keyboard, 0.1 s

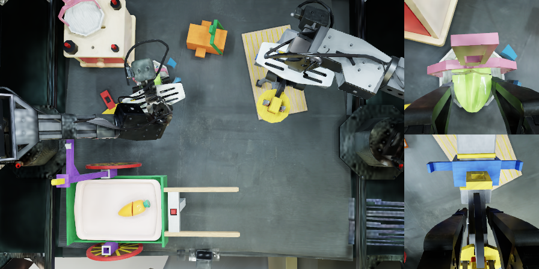R 170 675 143, -1 100 1, 94 2 -34, 22. L -143 820 166, -18 76 62, 96 0 27, 40. Camera 852, -1 100 3, 100 1 0

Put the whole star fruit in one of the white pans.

R> z16 L> x20
